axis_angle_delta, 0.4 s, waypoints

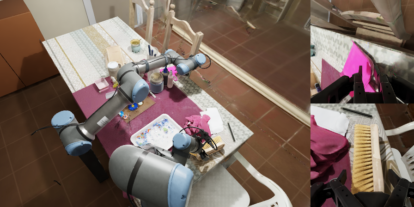R 568 -227 56, 56 -9 -82, -15 -99 1, 87. L 878 373 38, -3 62 -78, 23 -76 -61, 27. Camera 79 -459 1082, 35 50 -79, 82 -58 0

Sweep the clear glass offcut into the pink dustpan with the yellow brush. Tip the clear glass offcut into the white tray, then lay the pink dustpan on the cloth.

right position: 1.1 -0.2 -1.5; rotation: 0.87 -0.02 -0.50 0.1; gripper: 8.4
left position: 0.0 0.0 -0.8; rotation: -0.22 0.97 -0.09 0.2; gripper: 2.4
